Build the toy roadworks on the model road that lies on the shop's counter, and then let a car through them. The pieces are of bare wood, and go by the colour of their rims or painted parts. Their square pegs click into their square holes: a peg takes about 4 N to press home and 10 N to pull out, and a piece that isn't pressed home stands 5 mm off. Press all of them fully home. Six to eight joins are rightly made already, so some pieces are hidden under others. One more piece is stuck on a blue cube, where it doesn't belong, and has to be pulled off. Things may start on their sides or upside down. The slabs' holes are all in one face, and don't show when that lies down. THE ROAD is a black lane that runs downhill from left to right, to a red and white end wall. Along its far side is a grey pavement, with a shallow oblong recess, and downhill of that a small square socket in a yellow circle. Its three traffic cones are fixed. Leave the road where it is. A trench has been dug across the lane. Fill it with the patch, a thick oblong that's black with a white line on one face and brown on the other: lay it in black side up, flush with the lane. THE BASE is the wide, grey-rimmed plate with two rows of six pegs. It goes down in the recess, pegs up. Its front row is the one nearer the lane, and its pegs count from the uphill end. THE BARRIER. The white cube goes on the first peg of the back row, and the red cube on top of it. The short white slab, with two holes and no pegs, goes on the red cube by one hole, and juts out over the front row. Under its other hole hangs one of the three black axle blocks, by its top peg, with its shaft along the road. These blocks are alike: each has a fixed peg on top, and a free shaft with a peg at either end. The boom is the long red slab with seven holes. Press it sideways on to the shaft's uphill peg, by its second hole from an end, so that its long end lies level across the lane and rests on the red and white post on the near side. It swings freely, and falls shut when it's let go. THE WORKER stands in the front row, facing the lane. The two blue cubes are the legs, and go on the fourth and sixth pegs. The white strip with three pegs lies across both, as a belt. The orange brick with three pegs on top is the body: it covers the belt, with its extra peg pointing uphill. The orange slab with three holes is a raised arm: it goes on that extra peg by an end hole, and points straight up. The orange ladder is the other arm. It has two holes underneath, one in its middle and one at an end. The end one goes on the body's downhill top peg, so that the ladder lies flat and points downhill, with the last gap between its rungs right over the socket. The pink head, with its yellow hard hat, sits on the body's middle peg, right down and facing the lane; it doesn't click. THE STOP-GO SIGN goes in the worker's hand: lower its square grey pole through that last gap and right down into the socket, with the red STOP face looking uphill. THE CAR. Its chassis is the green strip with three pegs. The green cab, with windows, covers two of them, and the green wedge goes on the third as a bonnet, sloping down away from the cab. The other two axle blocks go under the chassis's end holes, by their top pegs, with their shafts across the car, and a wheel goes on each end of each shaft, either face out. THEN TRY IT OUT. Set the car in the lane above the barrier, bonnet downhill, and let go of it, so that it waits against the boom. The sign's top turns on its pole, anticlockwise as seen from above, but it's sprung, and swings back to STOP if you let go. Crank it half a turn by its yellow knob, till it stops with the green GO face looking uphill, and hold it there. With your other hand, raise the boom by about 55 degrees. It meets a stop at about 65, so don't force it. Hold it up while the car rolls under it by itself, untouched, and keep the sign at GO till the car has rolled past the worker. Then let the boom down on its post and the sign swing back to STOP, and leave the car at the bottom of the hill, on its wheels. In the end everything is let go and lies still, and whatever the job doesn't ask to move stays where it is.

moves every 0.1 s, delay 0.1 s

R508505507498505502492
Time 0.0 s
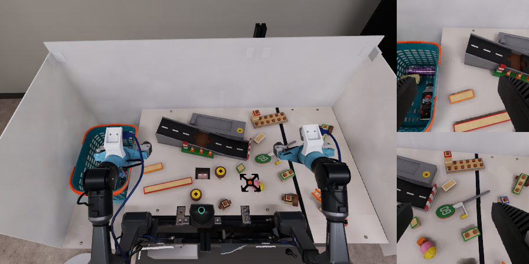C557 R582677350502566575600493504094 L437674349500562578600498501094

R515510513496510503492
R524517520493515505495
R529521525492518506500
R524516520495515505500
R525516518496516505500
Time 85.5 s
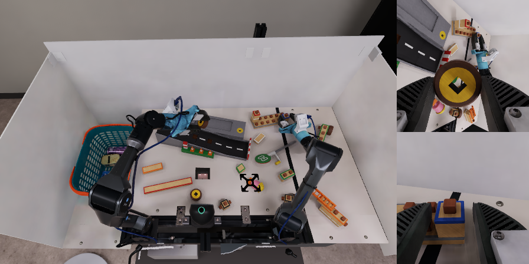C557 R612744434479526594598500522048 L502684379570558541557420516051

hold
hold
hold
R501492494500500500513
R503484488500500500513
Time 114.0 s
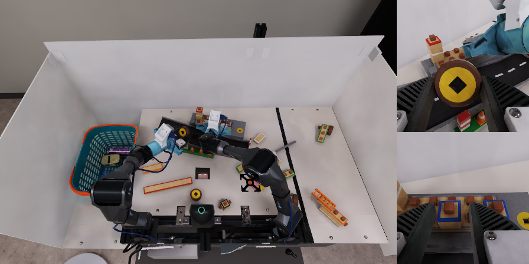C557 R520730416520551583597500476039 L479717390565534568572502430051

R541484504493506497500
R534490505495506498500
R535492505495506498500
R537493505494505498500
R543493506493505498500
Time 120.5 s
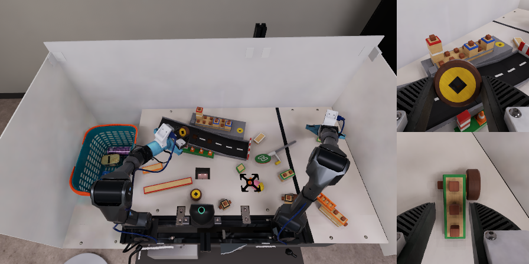C557 R652739405541574553587485453039 L479717390565534568572502430051

hold
hold
hold
R503508502500500500522
R505513503500500500522
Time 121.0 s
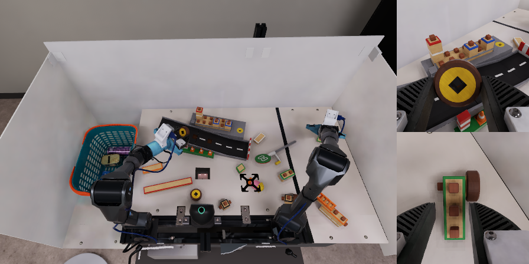C557 R653739405541574553587485453043 L479717390565534568572502430051

R506516504500500500513
R504512502
R504508503
R504506503
R504507503
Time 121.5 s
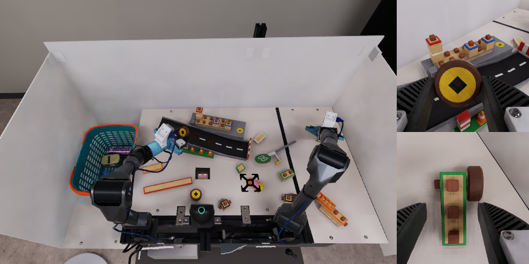C557 R654744406541574553587485453060 L479717390565534568572502430051

R504508503
R503508503
R503507503
R503505502
R502502501
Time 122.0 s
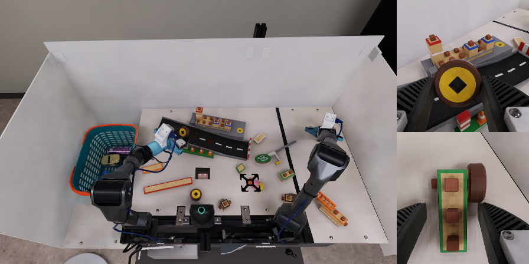C557 R655748407541574553587485453060 L479717390565534568572502430051

hold
hold
hold
hold
R500499500500500500460
R500500500500501500460
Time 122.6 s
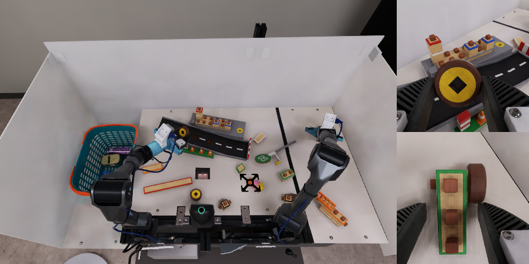C557 R655748407541574553587485453054 L479717390565534568572502430051

R500500500500500500460
R500500500500500500470
R499500500499500500470
R499500500500500500470
hold
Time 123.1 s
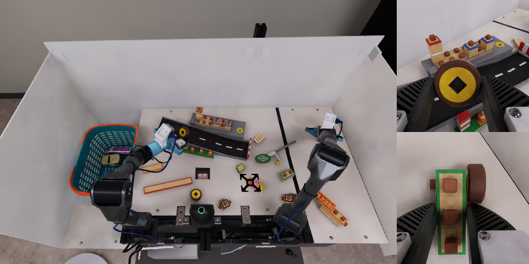C557 R656748407541574553587485453031 L479717390565534568572502430051

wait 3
R500490499499501501490 L510500499500504499490
R501480499498502502490 L520501498500507499490
R497468495495501505490 L532501496501511498490
R492457492495500508490 L541498494502514497490
R489456491495499508490 L540497494503514497490
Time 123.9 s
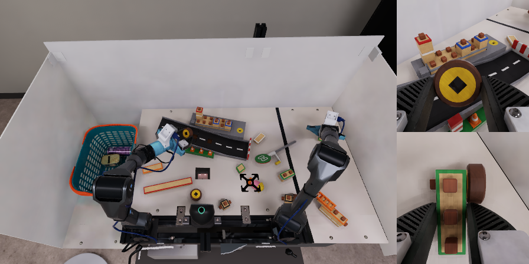C557 R656744406540578549587486452031 L485719389569535563567501426051

R485458487496497507490 L541496493503513497490
R481461483496495506490 L542496491503513497490
R479461480496493506490 L544496490503514496490
R484469485498495504490 L533495492502511496490
R483470483498495503490 L533496490502511496490
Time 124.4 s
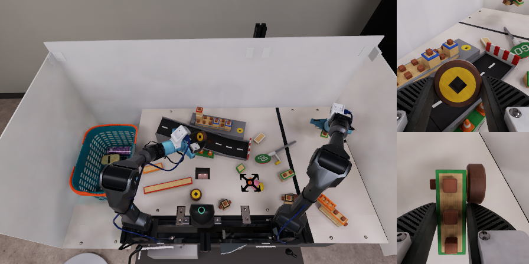C557 R649729401530584545590491457031 L501721386581533549552501415051

R481470479498494502490 L536497488502512496490
R478467475497493501490 L542498485502514496490
R482473480499495501490 L533496488502511496490
R481478477498495501490 L532496487502510496490
R478481472497495501490 L534497484502511496490
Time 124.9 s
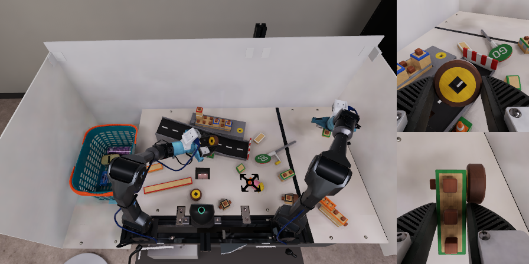C557 R643717394526585546593491463031 L514723381588530536538500408051

R475480466496495501490 L539499481502513495490
R480484473497496500490 L530497485502510496490
R480486472496497500490 L530497483502510496490
R479488468496497499490 L532498481501510495490
R475489462494496499490 L537499476501512495490
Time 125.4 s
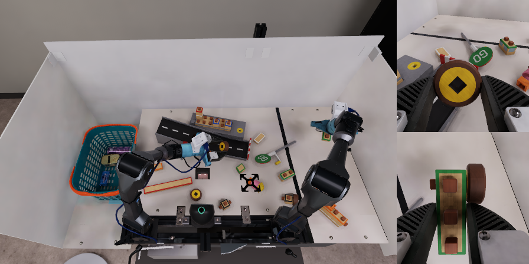C557 R635709383524587543594490468031 L528725373594527522523500403051

R480491470495496498490 L529497481501510495490
R480495469495497498490 L527497480502510495490
R478498466495497497490 L529498478501511495490
R475499460494498497490 L533500473501512495490
R481499469495498498490 L526498478501509496490
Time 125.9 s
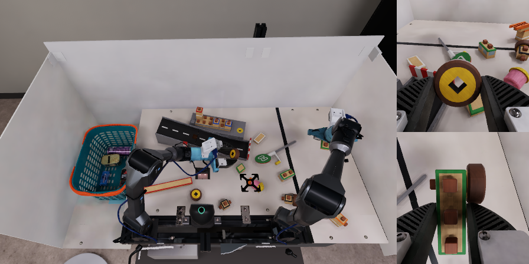C557 R628706371525588540595486471031 L538727365597524509510500400051

R482503469495500498490 L524498478501509496490
R480507466494500498490 L525498477501509495490
R477510461493501497490 L528499473501511495490
R482508469494501498490 L522498478501509495490
R483512469495501498490 L518496481501507496490
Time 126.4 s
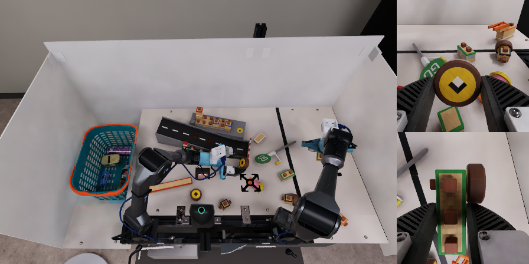C557 R621707358529590534594480473031 L548730355598522497496500400051

R482516468495501498490 L516496483500506496490
R479520464494501498490 L517497482500506496490
R484516472495501498490 L513496487500505496490
R485519474496502498490 L508494492500503496490
R483524475496502498490 L505492498500501497490
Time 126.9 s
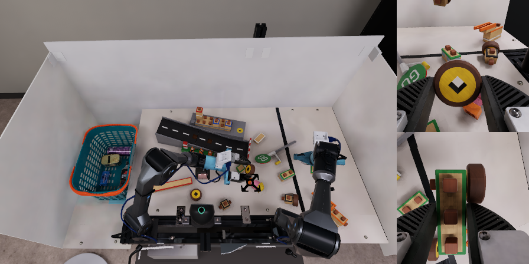C557 R613713346532591528593475473031 L553732349597520489489500401051

R480529472496501498490 L504492499501501497490
R486522478496501499490 L504492499
R485524482497501500490 L503493499
R482528484497500500490 L502494499
R478533483497500500490 L502496499
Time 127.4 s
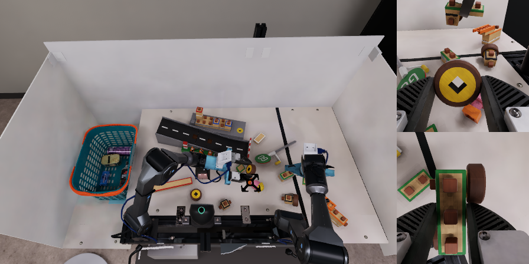C557 R607722338533591524593473474031 L554731349598519488488501401051

R484525487 L501498500
R486522490498500500490
R487519492
R487519493498499500490
R488517494
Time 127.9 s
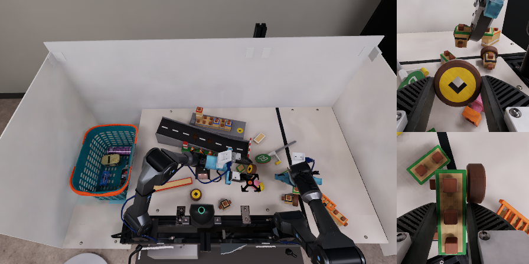C557 R599733334532592521593473476031 L554730349598518488488501401051

R491513496499499501490
R493511496
R495509496
R494509496498499500490
R495508496
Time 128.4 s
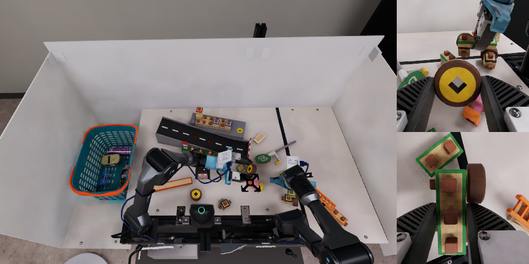C557 R595737332531593521594474477031 L554730349598518488488501401051

R495508496
R495509496
R498507496
R500504497
R502503498
